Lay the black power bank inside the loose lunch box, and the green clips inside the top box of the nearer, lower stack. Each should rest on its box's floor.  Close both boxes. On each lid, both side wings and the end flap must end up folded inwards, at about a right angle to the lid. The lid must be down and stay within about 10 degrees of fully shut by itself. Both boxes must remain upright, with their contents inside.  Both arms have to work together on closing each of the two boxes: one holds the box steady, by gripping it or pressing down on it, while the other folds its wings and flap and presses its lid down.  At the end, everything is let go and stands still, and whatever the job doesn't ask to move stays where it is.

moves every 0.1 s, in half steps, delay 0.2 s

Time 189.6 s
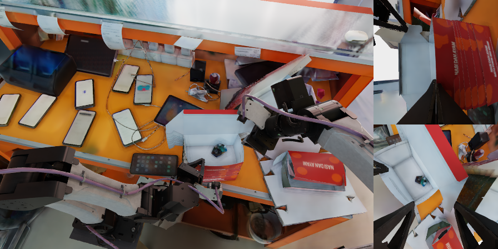C556 R545650342463586537551486585073 L513664329549526583493596474000

R472522471492504497500
R490522485492506497500
R515498488493508495500
R524474487495506495500
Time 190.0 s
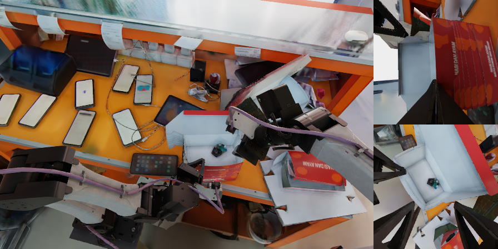C556 R538650336462586533549488587073 L513664329549526583493596474000

R497450492512528498500
R466430504529550502500
R437430514543568504500
R423432530549580506500
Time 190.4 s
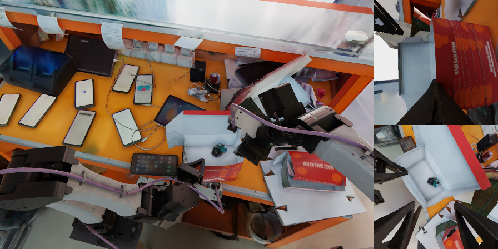C556 R538644334465585540555484582073 L513664329549526583493596474000

R426440554553586505505
R427444570557588505505
R426462578557582501505
R427474576556576495500
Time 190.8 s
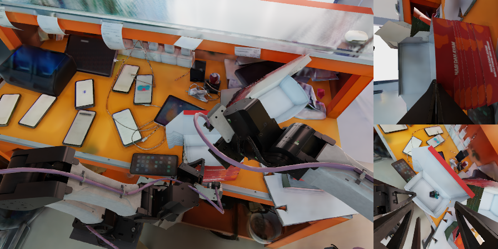C556 R521634334477572566575470559077 L513664329549526583493596474000

R430480578553564489500
R431484576550554485500
R438498577543538476505
R441512574536526467505
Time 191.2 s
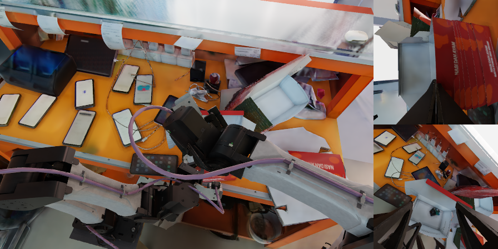C556 R504630345498554584586458529079 L513664329549526583493596474000

R446524580526510456500
R445532584521498447500
R450536591512484438500
R455540601505474433500
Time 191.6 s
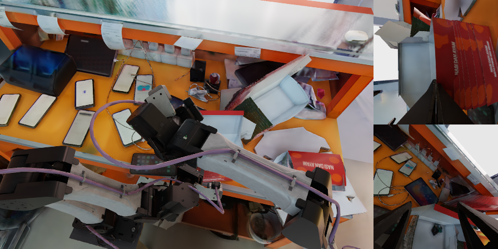C556 R491632356508542590581444518084 L513664329549526583493596474000

R471538603499468434500
R479540598493464434500
R481540571491468445500
R480542549490472455500
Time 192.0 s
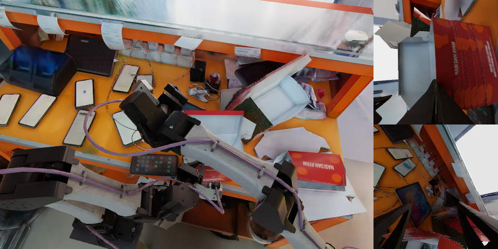C556 R486634371507538592559424527084 L513664329549526583493596474000

R485550522489482465500
R491556509490488473500
R494556503491494479500
R496552503492498483500
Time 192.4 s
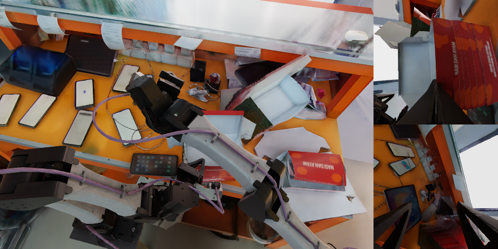C556 R484633377501538592546418533084 L513664329549526583493596474000

R498522502497500492500
R498516502
R498534502497502492500
R498542502495502491500
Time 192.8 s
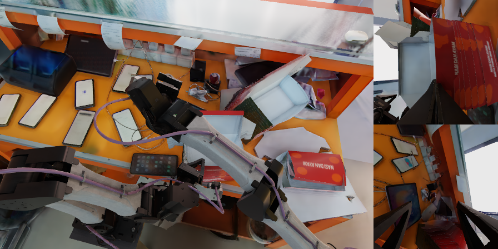C556 R484634377501539592543417535084 L513664329549526583493596474000

R500536502497502492500
R502520502
R504502501
R502474502507502505500
